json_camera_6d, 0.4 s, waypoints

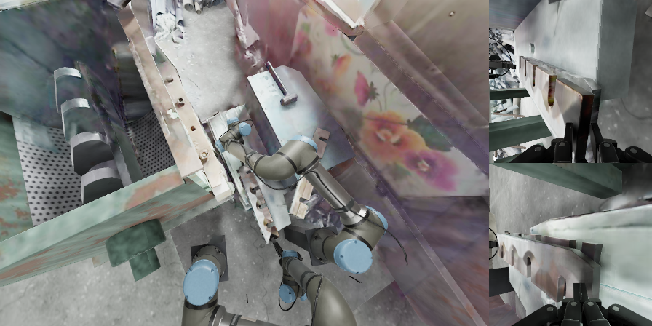R -11 8 1185, 19 88 43, -33 -36 87, 1. L 184 494 1079, -41 -60 68, 22 66 72, 23. Camera 895, 6 -27 -96
{"right": {"position": [-0.011, 0.008, 1.185], "rotation": [-0.924, 0.307, -0.227, -0.334, -0.358, 0.872], "gripper": 0.001}, "left": {"position": [0.184, 0.494, 1.079], "rotation": [0.883, -0.448, 0.139, 0.222, 0.660, 0.718], "gripper": 0.023}}

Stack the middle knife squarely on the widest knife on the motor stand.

{"right": {"position": [-0.011, 0.008, 1.185], "rotation": [-0.924, 0.307, -0.227, -0.333, -0.359, 0.872], "gripper": 0.000}, "left": {"position": [0.183, 0.495, 1.084], "rotation": [0.884, -0.447, 0.140, 0.211, 0.647, 0.732], "gripper": 0.000}}
